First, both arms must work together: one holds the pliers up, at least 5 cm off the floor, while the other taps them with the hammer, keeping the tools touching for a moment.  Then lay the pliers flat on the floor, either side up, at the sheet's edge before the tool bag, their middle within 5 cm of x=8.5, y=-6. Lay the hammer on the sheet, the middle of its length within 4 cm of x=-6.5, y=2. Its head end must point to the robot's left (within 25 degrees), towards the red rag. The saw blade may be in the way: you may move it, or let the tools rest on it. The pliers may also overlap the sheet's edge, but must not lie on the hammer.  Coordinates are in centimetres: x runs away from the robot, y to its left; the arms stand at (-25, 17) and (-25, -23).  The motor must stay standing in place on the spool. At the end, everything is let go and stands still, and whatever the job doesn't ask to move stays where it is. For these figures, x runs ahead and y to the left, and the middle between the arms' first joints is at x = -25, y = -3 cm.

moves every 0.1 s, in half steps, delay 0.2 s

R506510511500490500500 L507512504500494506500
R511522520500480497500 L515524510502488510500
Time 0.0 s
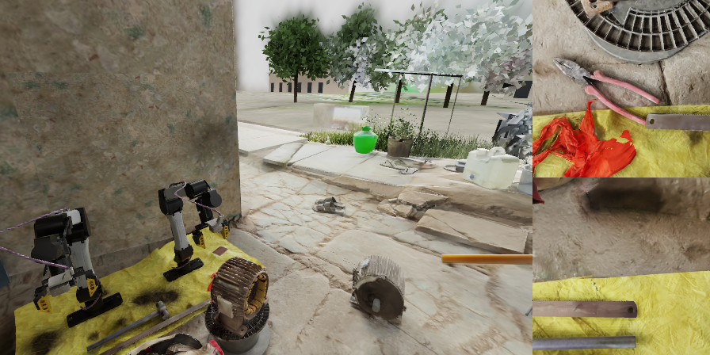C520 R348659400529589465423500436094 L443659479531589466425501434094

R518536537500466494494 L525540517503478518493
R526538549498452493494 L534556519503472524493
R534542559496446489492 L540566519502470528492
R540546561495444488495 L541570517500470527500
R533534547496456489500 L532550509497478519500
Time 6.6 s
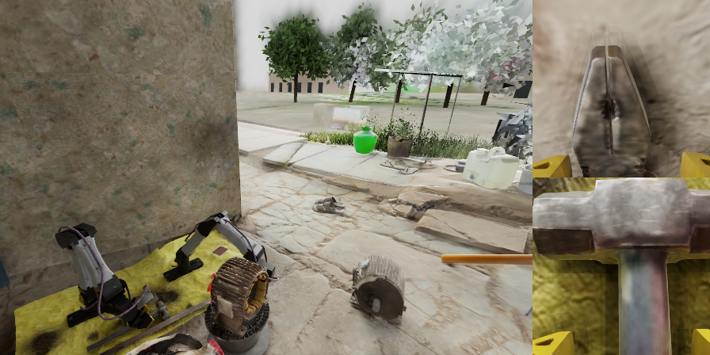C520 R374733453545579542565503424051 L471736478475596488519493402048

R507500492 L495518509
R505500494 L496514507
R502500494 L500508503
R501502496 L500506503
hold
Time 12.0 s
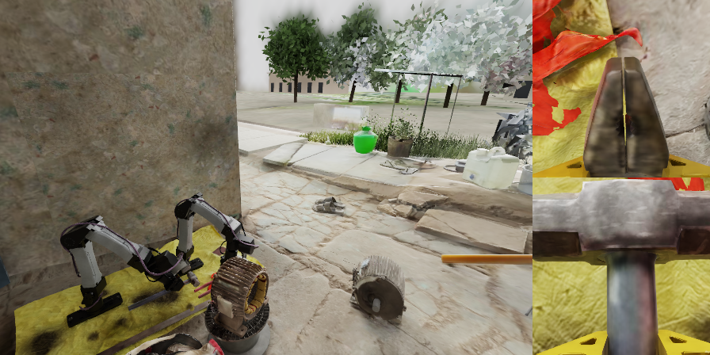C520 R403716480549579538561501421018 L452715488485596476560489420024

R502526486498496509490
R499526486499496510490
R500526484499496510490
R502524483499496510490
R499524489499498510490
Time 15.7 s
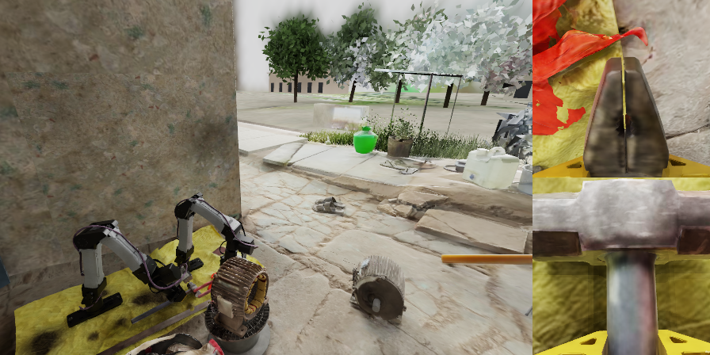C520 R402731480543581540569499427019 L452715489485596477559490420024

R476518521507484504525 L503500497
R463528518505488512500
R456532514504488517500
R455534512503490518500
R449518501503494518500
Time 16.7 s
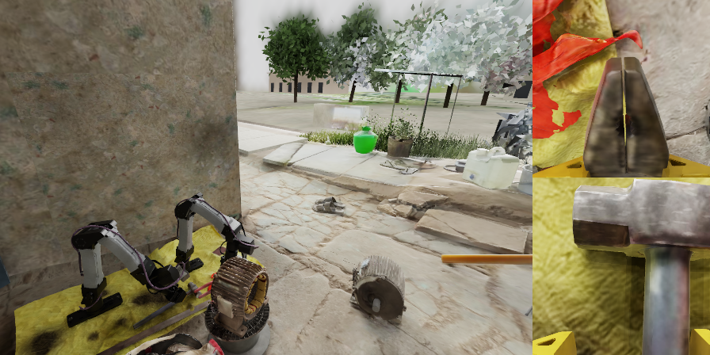C520 R399729480541579546575501433049 L452715488486596477559490420024

R431468461499496510500 L445488465497496497490
R425470456499498510500 L442486460495496496490
R424466453499496507500 L436488452495494496490
R420470454500496506500 L437490448495492496490
R419474456501496508500 L439492445497492497490
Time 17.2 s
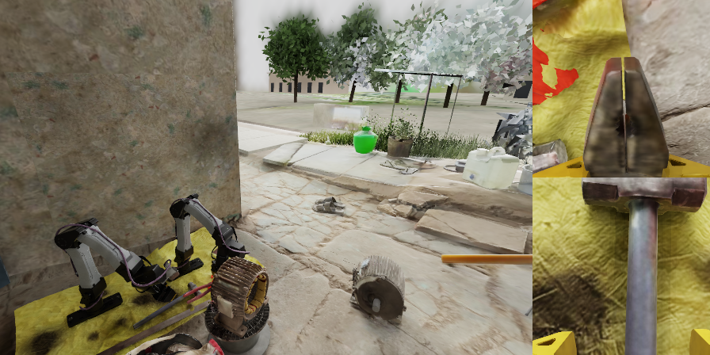C520 R391718471543578545573499432049 L441716481484596478557491418024

R416478459502494510500 L443492440497490497490
R415478460503492508500 L446494437495490496490
R418476460503492505500 L448496438495488496490
R421472460502492504500 L452496437495488496490
R425468461503490503500 L456496432497488495490
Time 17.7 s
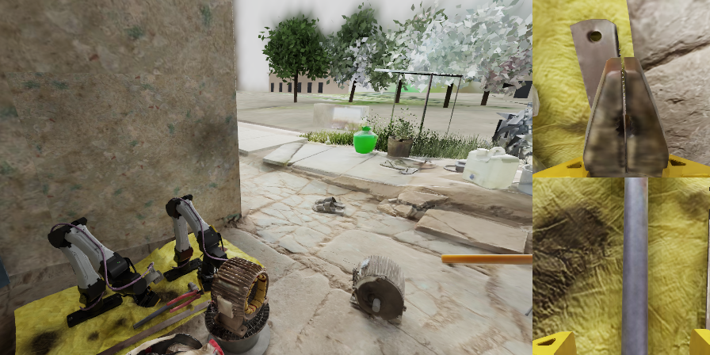C520 R379713458543579544572499431049 L427717469483596479555492417024

R427466463503490503500 L463496430495488493490
R425468464503490503500 L467500426495488493490
R421472466505488504500 L476504418495488493490
R423474470505488504500 L483504413495488493490
R430478476507488504500 L488506404492490493490
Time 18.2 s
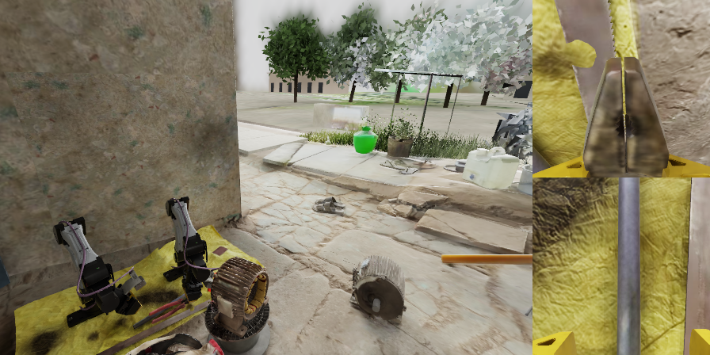C520 R367709445544579542571498430049 L415718457482596480556494417024

R435480486507488504500 L490510401491490492490
R443482490508488507500 L493512404491490492490
R458486503508490507500 L500528415491490492490
R470490513506490508500 L509536426489492491490
R477492520506492508500 L514538438489492491490
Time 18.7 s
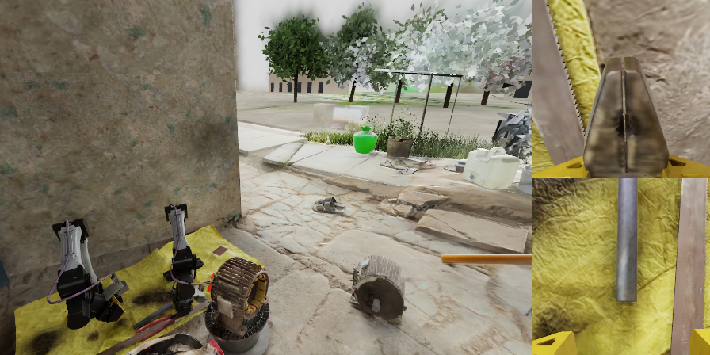C520 R357706436545578543572496431049 L408723442482597482557495418024

R480494517508496509500 L516532445489494491490
R481494515508498509500 L518512452487496491490
R483494514506500511500 L516506458487496491490
R485496511505500510500 L516506463487498491490
R489496509505500507500 L513510469488498492490
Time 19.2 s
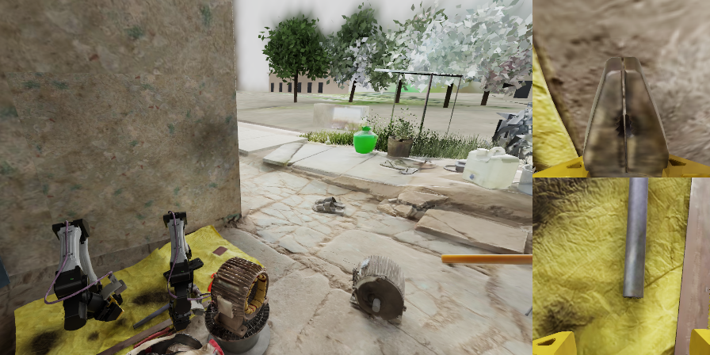C520 R356705437543578545575497434049 L408732436483597482559496419024

R493498505 L514514475491498492490
R497498503 L511514478492498493490
L510514482492498493490
L510520485492498493490
L512522486495498493490
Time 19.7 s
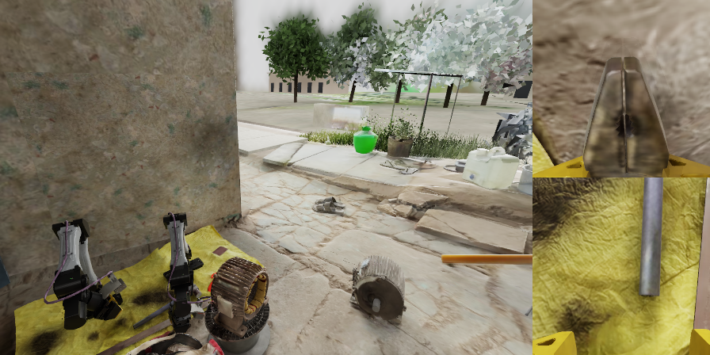C520 R354704438540579547575501434049 L408734434483597480559493420024

L511520488495498493490
L511518491497498492490
L512514492497498492490
L514514493497498492490
L512512495498498490490
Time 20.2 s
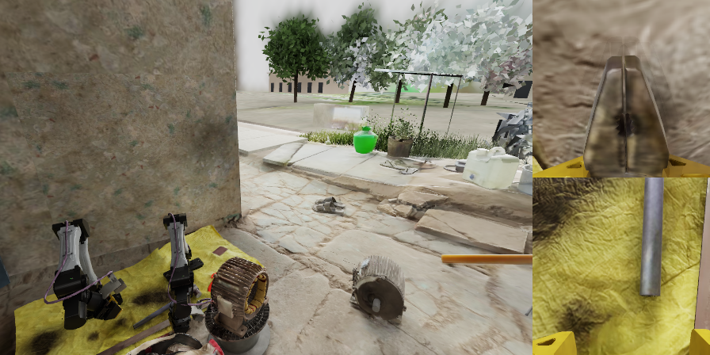C520 R354704438540579547575501434049 L408735433482596478559492420024

L512514495498498490490
L512512495498498493490
L511510496498498493490
L511508496501498493490
L510506498501498493490
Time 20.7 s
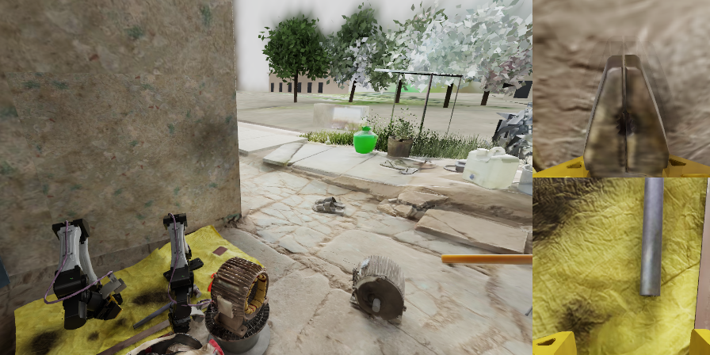C520 R354704438540579547575501434049 L408736432483596477559491420024

L510504498501498493490
L508500499501498496490
L508500499
L506500502
L493492502
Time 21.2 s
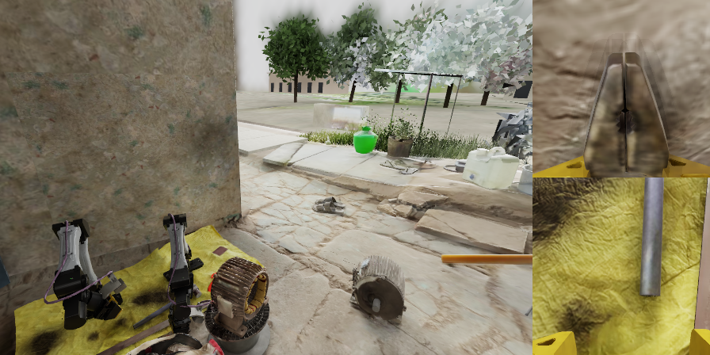C520 R354704438540579547575501434049 L409737431486596477559489420024

L492492501
L492492501
L492492501
L493492502
L493492502499500504521
L494490500499500504521
L494490500499500504518
L498494506
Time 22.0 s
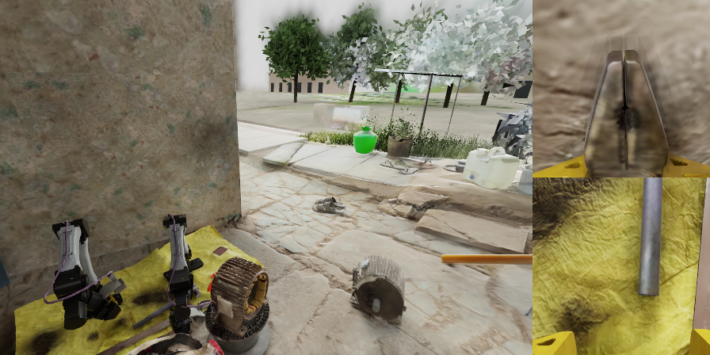C520 R354704438540579547575501434049 L410737431487596477559488420034

L502480507
L505466507
L507438514
L508416518
L506404529
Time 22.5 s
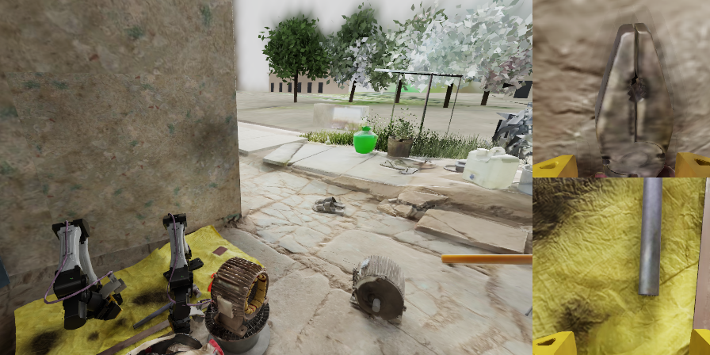C520 R354704438540579547575501434049 L409735432485596477559490420043

L506400539
L502410549506502500500
L498418554508504499500
L497452543508504499500
L496478529508506499500
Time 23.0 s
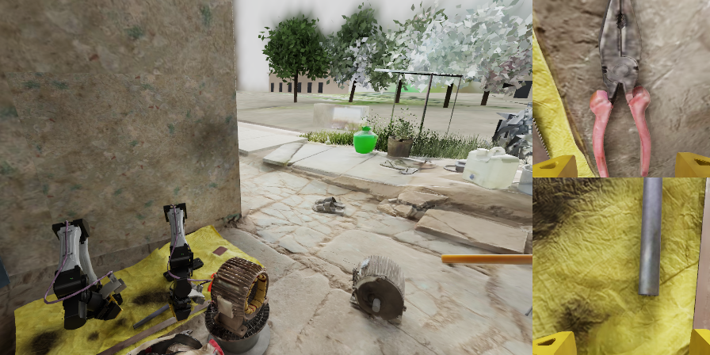C520 R354704438540579547575501434049 L411715435487595473561486422043

L500500518507506498500
L502506510506504500500
L503504505
L503504503
L504504501
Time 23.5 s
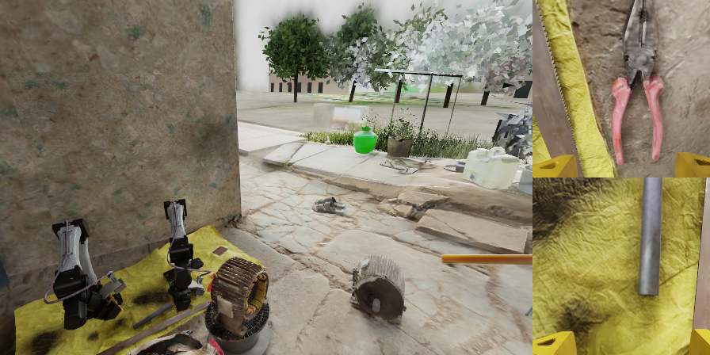C520 R354704438540579547575501434049 L410710440486596476560489421043

L504504498
L504504498
L503504500
L502506501
L502506501
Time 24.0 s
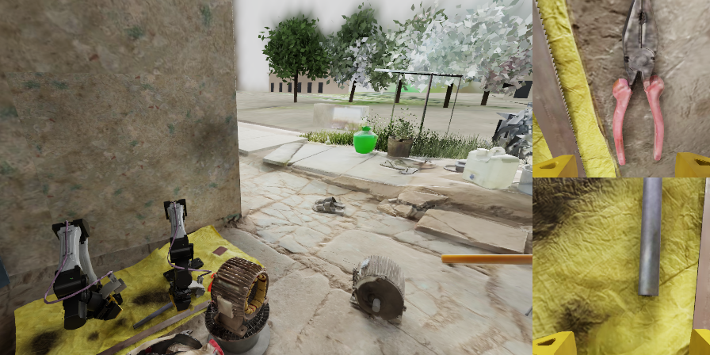C520 R354704438540579547575501434049 L410709440486596476559488420043

L500506500
L500504500
hold
hold
hold
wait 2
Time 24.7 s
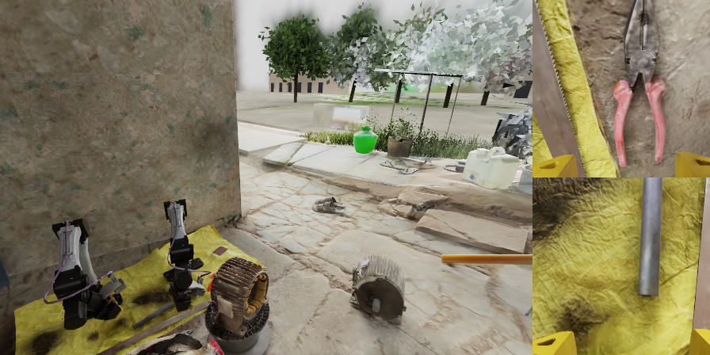C520 R354704438540579547575501434049 L410710440486596476559489420043

hold
hold
hold
hold
hold
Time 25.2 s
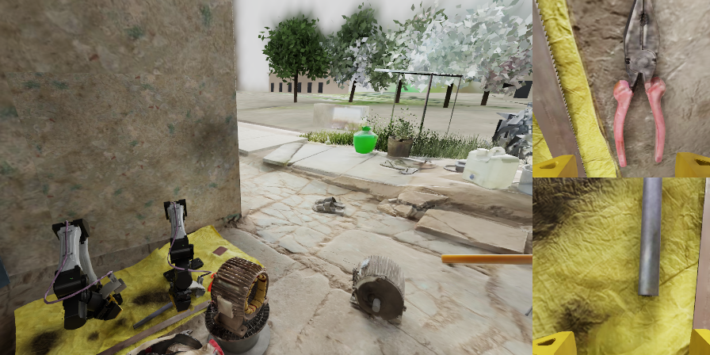C520 R354704438540579547575501434049 L410710440486596476559489420043

hold
hold
hold
hold
hold
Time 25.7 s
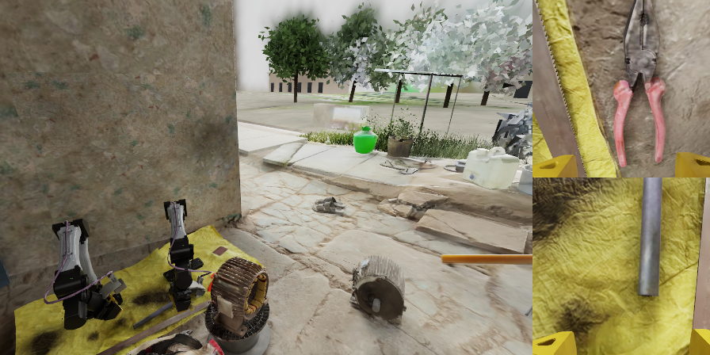C520 R354704438540579547575501434049 L410710440486596476559489420043

done
